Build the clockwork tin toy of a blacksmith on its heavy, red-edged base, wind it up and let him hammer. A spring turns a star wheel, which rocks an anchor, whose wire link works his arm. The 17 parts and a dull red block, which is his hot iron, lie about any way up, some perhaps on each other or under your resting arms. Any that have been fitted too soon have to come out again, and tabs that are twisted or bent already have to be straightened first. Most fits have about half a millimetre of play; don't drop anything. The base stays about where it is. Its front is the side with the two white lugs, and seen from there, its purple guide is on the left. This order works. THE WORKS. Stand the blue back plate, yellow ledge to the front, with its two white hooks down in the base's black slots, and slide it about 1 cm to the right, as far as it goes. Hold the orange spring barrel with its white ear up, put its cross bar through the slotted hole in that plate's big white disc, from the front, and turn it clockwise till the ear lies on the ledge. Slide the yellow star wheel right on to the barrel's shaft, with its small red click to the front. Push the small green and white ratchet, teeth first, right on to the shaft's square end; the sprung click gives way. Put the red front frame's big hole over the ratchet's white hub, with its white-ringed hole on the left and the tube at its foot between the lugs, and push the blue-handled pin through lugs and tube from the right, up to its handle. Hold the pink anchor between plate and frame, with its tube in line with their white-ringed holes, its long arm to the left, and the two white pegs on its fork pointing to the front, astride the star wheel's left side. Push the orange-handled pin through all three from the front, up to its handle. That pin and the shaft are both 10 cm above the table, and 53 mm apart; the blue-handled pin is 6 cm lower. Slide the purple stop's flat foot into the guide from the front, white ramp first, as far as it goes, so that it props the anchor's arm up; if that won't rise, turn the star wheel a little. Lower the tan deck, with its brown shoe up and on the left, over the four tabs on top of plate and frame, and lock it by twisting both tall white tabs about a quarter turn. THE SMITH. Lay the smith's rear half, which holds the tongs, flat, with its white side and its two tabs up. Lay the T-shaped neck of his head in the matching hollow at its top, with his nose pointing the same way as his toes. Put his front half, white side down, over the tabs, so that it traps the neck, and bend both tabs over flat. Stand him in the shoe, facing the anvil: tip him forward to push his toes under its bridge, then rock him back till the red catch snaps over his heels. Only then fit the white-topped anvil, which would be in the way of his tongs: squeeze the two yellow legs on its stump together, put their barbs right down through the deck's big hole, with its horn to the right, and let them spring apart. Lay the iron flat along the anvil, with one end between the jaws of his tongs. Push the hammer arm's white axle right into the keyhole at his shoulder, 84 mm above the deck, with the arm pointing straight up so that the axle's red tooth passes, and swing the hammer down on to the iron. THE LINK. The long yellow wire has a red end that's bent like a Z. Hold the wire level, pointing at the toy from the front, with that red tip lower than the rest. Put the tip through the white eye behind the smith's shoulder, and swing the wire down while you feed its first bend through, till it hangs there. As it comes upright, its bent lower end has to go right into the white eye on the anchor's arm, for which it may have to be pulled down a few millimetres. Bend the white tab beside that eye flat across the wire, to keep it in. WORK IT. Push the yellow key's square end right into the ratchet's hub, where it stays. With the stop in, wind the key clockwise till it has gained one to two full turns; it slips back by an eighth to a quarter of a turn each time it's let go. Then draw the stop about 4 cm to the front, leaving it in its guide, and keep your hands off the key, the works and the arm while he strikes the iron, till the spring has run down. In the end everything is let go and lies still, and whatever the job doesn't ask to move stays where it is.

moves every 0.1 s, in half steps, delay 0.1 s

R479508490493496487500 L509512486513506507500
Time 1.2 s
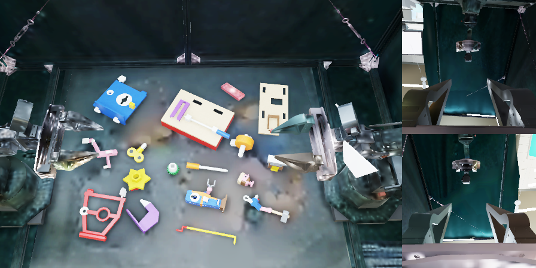C563 R539663328400492500501495400055 L452663330600497498502508600055

R458516477486492474500 L519526470524510516500
R442516467482490467500 L523534458532516521500
R441512460480488466500 L524528451534518520500
R441514457480490466500 L523524452535520519500
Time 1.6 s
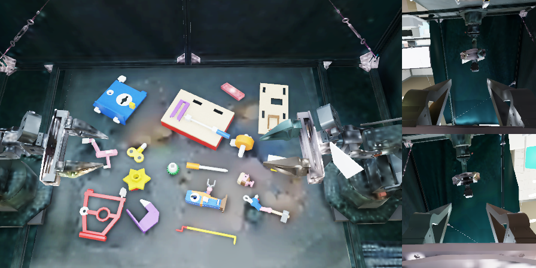C563 R533668326400508497502488401055 L454668325599508492508494599055

R442516456480492466500 L522524453534520517500
R445518453482494467500 L519524453534520517500
R447520451483494466500 L517524452535522516500
R449524449486496466500 L515524449535524513500
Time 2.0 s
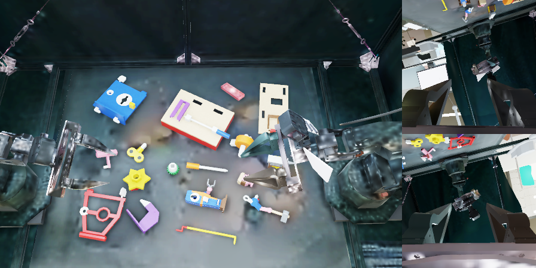C563 R523674319405531491501475403055 L457675318596522484522475594055

R452524449489496466500 L513524451534524512500
R455526446490496467500 L510524451534524512500
R457528447489496466500 L509524449534526512500
R461532443488498465500 L506522449535526510500
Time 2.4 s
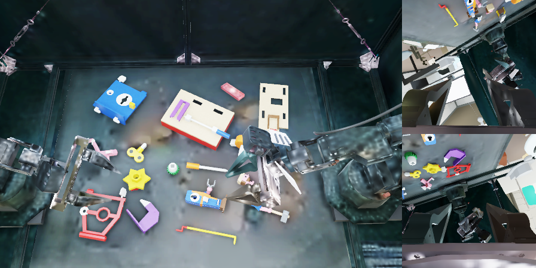C563 R515683312416553487495469405055 L458681310591535476538459583055

R464532443490500465500 L505522451534526509500
R467536440490502465500 L502522453532528507500
R469536440492502466500 L500520452532530507500
R474538442495502466500 L498522452530530507500
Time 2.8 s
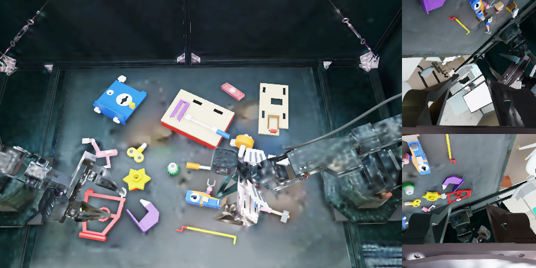C563 R509694303432572485485466407055 L458688302583547471553445564055

R476538442497504466500 L498520452527528507500
R486516457497502480500 L499508467516518504500
R489518457499502482500 L497508466517520503500
R488526453499506476500 L497510463521524504500
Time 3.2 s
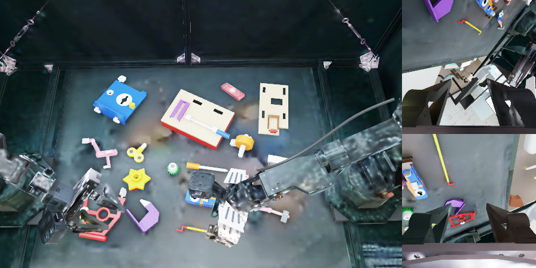C563 R506704296448584486475469408055 L457693296576557468565439545055

R489514460499504482500 L496506467514518503500
R495518458500502480500 L496508467514518503500
R495526455502506476500 L492512463520524503500
R495514460500504483500 L495508469516520502500
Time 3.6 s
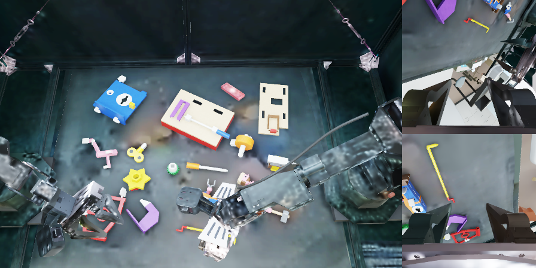C563 R506713291463592489466476409055 L455697292569563466572437529055

R496514459502504484500 L495504469514520500500
R499514462503504483500 L495504472514520500500
R499516462503504483500 L493506470516520502500
R499500470501502493500 L496498476507512501500
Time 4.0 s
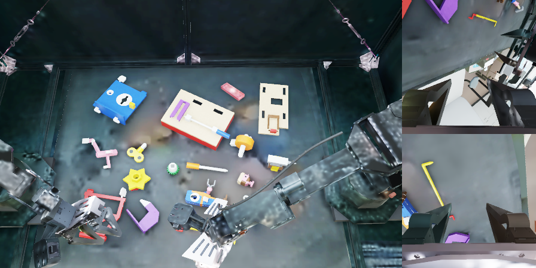C563 R506721285477597493460484410055 L453700288563569465576436512055

R497494475501502496500 L497496480506512500500
R496492476501502496500 L499494482506512500500
R499492476501502496500 L499496482506510500500
R497490477500502497500 L499494482504508499500
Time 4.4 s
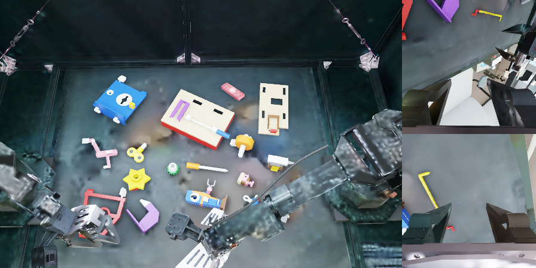C563 R507726283485599496457490410055 L452702285559572465578437503055

R496486479500502500500 L497492483503508497500
R496486479500502500500 L499492484501508499500
R496484482500500500500 L500492483503508497500
R496482479500500500500 L502492484501506499500
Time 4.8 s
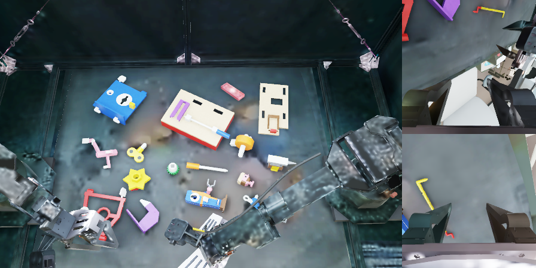C563 R508729281490599498455494411055 L451704284557574465578438497055

R496480482 L500490486501506499500
R494476483 L503488489
R493472487497500506500 L503486492
R492470489497500506500 L503486492
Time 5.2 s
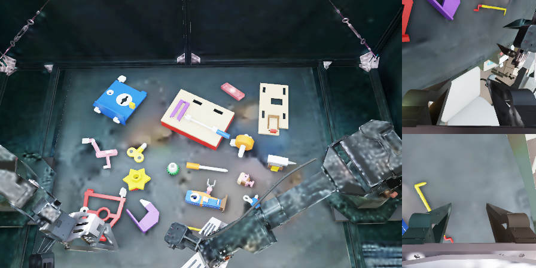C563 R508730280493600500454496411055 L451704283556575465579439493055

R492470489497500506500 L503486492
R490468490496500507500 L503488492
R493472490496500507500 L501492496
R496476493497500506500 L501494499
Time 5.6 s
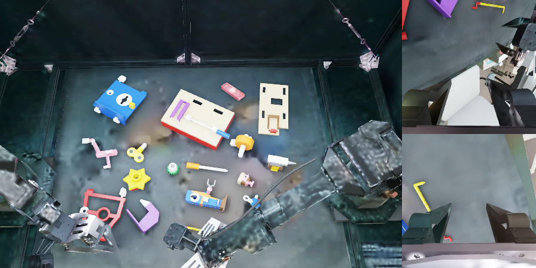C563 R508730279492600499454496411055 L451703282556575464578438493055

R497482494 L500496500
R497490497
R497494500
R499496501
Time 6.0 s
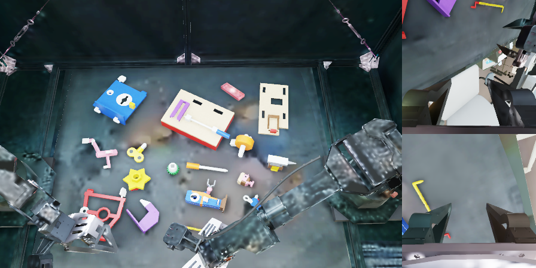C563 R507727278490600498454494411055 L451703282557574464578437493055

hold
hold
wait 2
R509526489506502489500 L492512489510512501500
R514548477511506477500 L485522476518524504500
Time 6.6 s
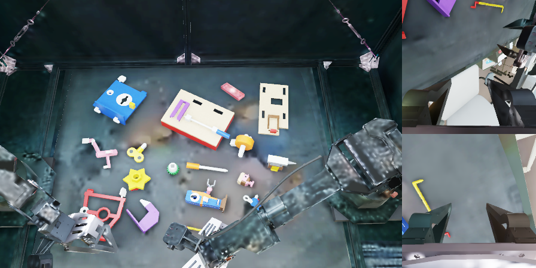C563 R507727278490599498454494411055 L451703282556574464578437493055

R516548479510504479500 L478530466525532506500
R511532486506500489500 L475532466525534506500
R504516496 L473532467525536506500
R503514500 L473530470525536506500
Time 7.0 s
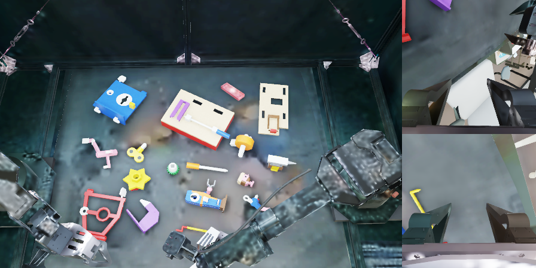C563 R509731275498600502452501412055 L447707277548581465576442469055

R501514501 L472530469525536506500
R501514501 L471530470525536506500
R501512501 L471530473524536504500
R501508501 L469530474524536504500
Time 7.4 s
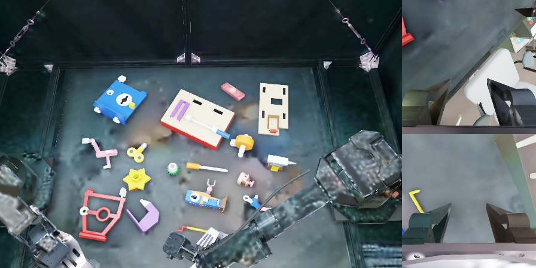C563 R509732275498600503452502412055 L442712272537587468567451445055

R501504501 L468528476524538504500
L468528476523538506500
L468528479523538506500
L466528480523538506500
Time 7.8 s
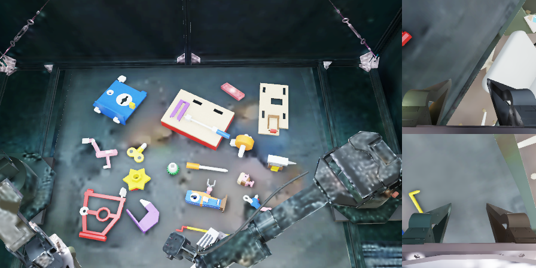C563 R509732275499600503452502412055 L436717268528592472553461425055

L465528481523538506500
L463526480521538507500
L463526483521538507500
L463526486521538507500
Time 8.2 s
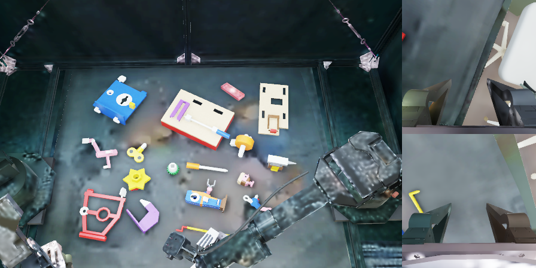C563 R509732275499600503452502412055 L431721264519596479534473410055

L463524486520540506500
L462526487520540506500
L460524488520540509500
L460524488520538509500
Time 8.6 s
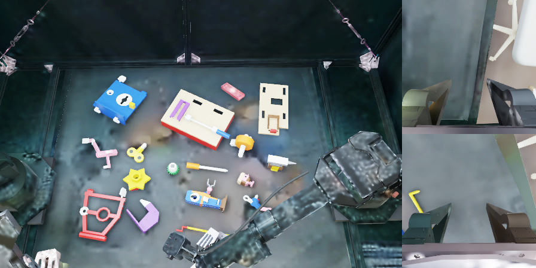C563 R509732275499600503452502412055 L425725262513598485515483403055

L473516496514524506500
L475514497513524504500
L477514497513524504500
L477512497513526504500
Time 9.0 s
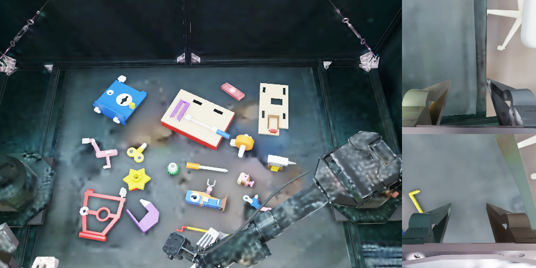C563 R509732275499600503452502412055 L420728260506599492495493400055

L484508498508516503500
L486508503507514504500
L486508503507514504500
L484508501508516503500
